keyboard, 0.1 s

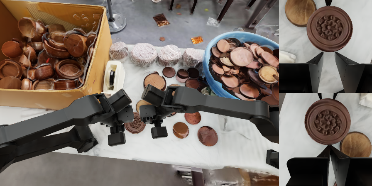R 45 614 171, -40 92 -6, -13 0 99, 0. L -71 607 151, 28 96 4, 16 0 -99, 24. Camera 657, 1 90 44, 100 -1 0

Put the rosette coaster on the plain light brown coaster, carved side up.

R> d10 r9 w5 e3 L> d10 r9 w10 e3
